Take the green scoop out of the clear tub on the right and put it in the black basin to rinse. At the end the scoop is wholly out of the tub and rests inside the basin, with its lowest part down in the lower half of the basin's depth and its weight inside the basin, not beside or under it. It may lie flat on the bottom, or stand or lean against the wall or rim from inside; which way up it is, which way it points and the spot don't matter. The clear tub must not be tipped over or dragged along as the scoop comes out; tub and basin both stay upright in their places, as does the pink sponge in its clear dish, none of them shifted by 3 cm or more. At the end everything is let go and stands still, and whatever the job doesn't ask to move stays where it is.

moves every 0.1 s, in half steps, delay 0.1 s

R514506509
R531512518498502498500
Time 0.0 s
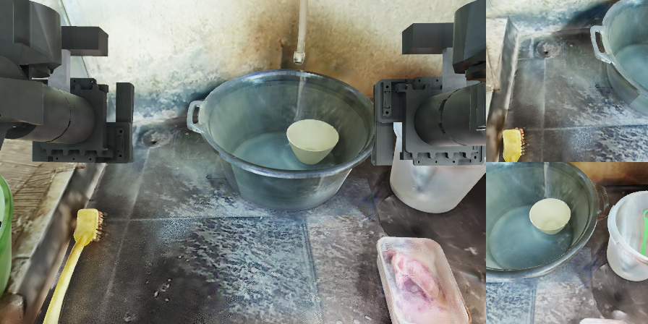C543 R554583339501564577600500498074 L447584344503567575600501495074

R552520533498504496493
R562532547494502496493
R559538549494498496500
R559538549494496496496
R559536549494494494494
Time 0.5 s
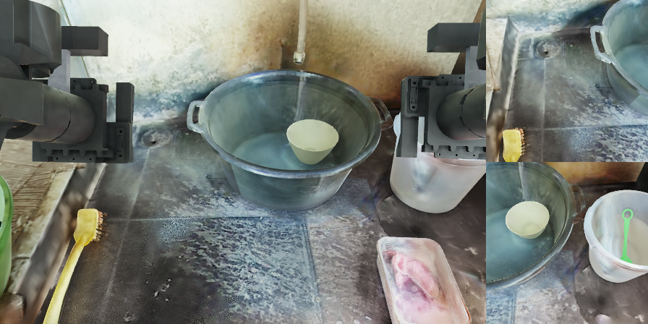C543 R567587345508565576600498491063 L447584344503567575600501495074

R565532555496496494500
R544526544496494496500
R544530542496494496493
R550532543496494496493
R565538551494498496500
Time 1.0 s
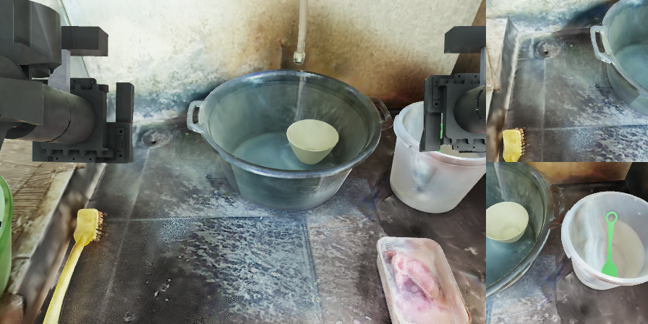C543 R578590353511566575599496489051 L447584344503567575600501495074

R550536540494498496500
R548538538494496496494
R552538539494496496494
R563540549494496496500
R571548548492500496496
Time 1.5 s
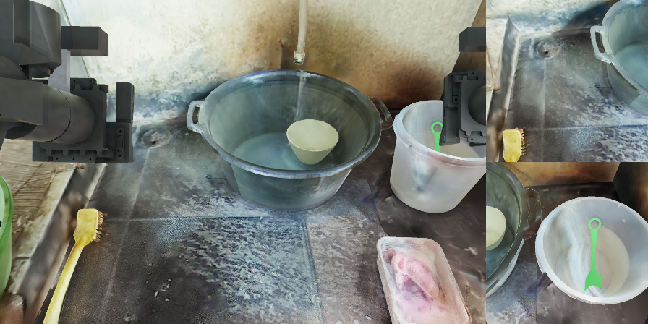C543 R590594361515566573599493486048 L447584344503567575600501495074

R560550541492498498494
R550546536492496498500
R531536522494494498500
R525534521494494498500
R521534519494496500500
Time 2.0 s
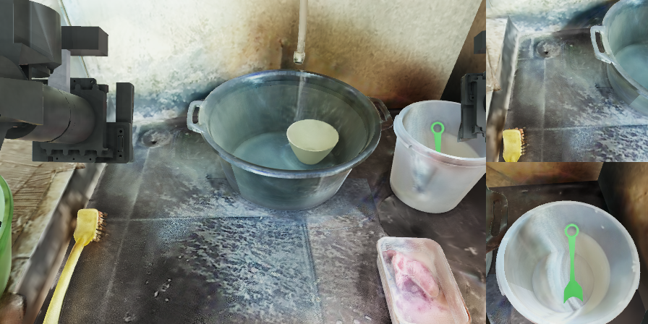C543 R600598367518567572598490484042 L447584344503567575600501495074

R523536521494496500500
R523542515492496500500
R521540511492496502500
R519538511492496502500
R517536511492496502500
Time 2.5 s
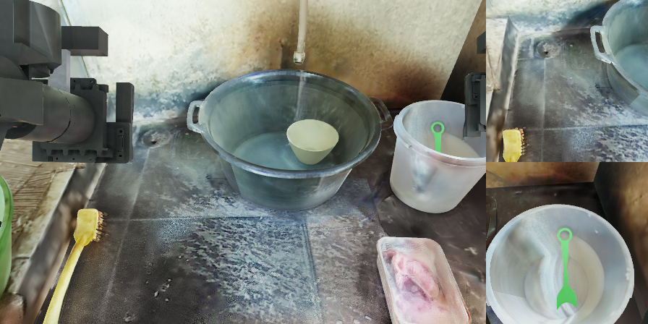C543 R604599370520567571598489483042 L447584344503567575600501495074

R514538509492496502500
R512542507492496502500
R508542504490496503500
R506538504492496502500
R504534502492496502500
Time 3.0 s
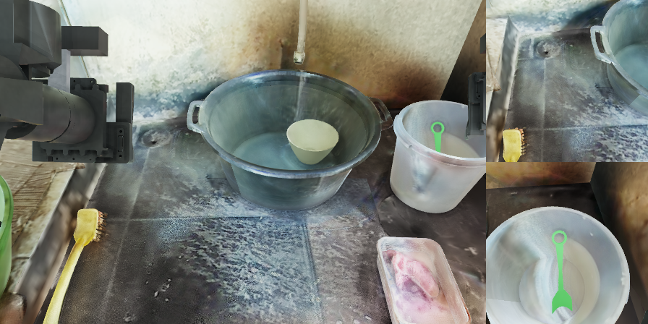C543 R606600372520567571598489483042 L447584344503567575600501495074

R504534500492496502500
R504532500492496502500
R504534500492496502500
R502530500494496502500
R500522498494496502500
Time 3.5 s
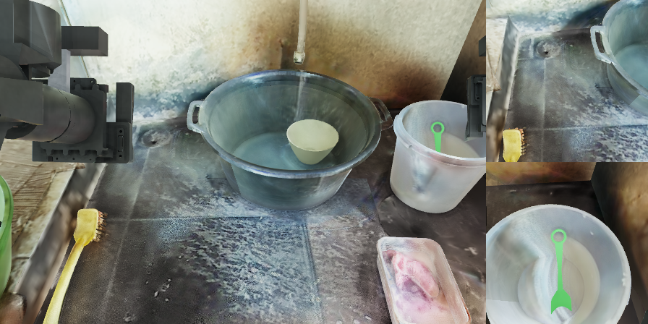C543 R606603372519569570598489484042 L447584344503567575600501495074

R498510498
R496504498
R496502498
R498502498
R498502496
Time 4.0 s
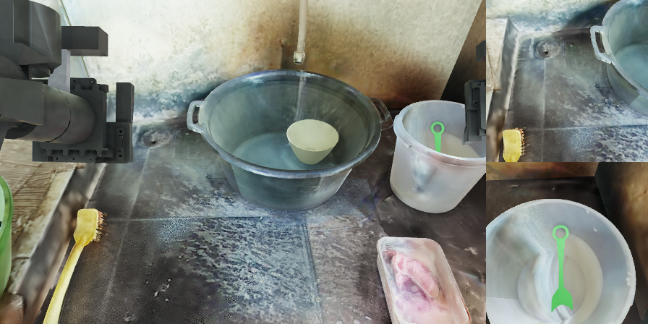C543 R606604372518569570598489485042 L447584344503567575600501495074

R498502498
R498502496
R498502496
R498502496
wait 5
R503506516
R504514530502500500500
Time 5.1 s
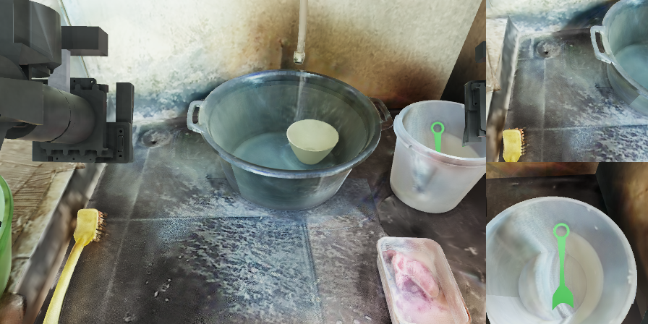C543 R606604372518570569598489486042 L447584344503567575600501495074

R507528556504500500500
R508540570
R507534568506502500500
R504532572510502497500
R504528578514502497500
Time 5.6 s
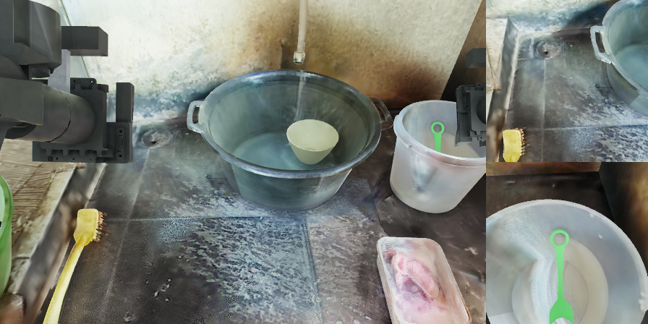C543 R608613381516572568599490487042 L447584344503567575600501495074

R508526588518502495500
R510536588518504495500
R510546582518504495500
R510542572516504495500
R511540564516504495500
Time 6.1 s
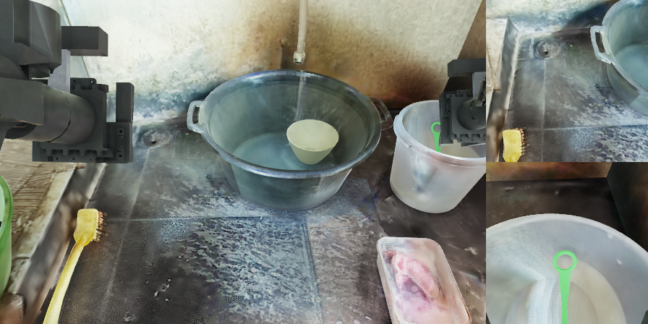C543 R609624393515569571599490488042 L447584344503567575600501495074

R513534557518504495500
R513526553520504495500
R508510544518504495500
R508508538516504497500
R506508534516504497500
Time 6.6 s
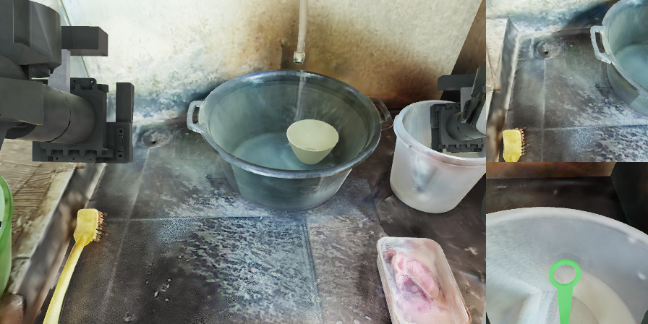C543 R611632398516566573599490488042 L447584344503567575600501495074

R506512532514504497500
R505516528512502497500
R503518522510502499500
R503518520510502499500
R503518518510502499500
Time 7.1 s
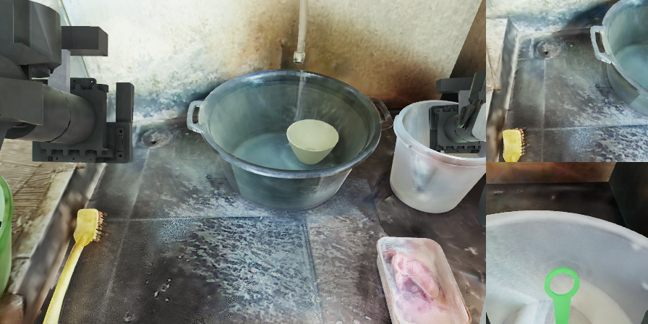C543 R612635401517564575599489487042 L447584344503567575600501495074

R503520516510502499500
R501524512508502502500
R498526508506502502500
R494526504
R492526502
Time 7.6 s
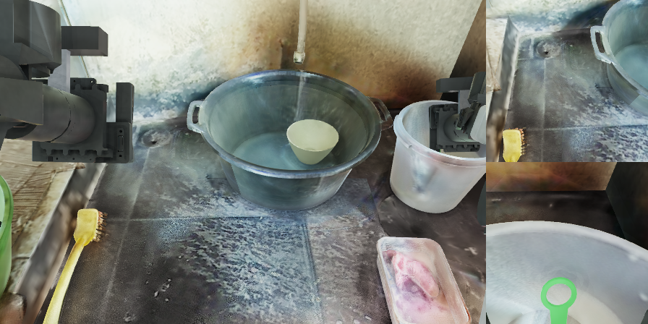C543 R613634403518560578598488487042 L447584344503567575600501495074

R494526502
R494526502
R494522500
R496514500
hold
